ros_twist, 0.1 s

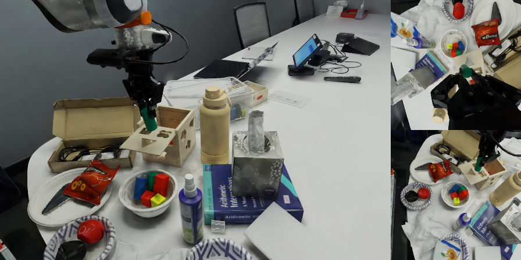R 466 150 228, -6 -12 -99, 2 99 -12, 30. Camera 69 -349 558, 65 55 -53, 63 -78 -4

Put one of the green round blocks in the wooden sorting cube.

twist: {linear: {x: 0.130, y: 0.068, z: 0.000}, angular: {x: -0.11, y: -0.06, z: -0.40}}
gripper: {position: 0.000}
